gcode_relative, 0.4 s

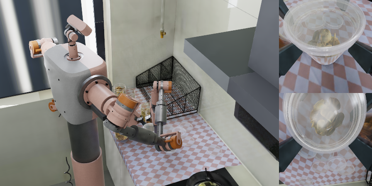R 387 -141 109, 2 -2 -100, 50 87 -1, 76. L 344 -105 80, 50 -59 -64, -76 -64 0, 78. Camera -549 -1267 1354, 49 67 -56, 81 -59 0

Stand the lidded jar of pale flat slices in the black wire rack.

T1 G91 G1 X-4.9 Y-6.1 Z-2.9 A-0.1 B0.2 C-15.3 S70.1
T2 G91 G1 X0.0 Y0.0 Z0.0 A0.0 B0.0 C0.0 S70.6
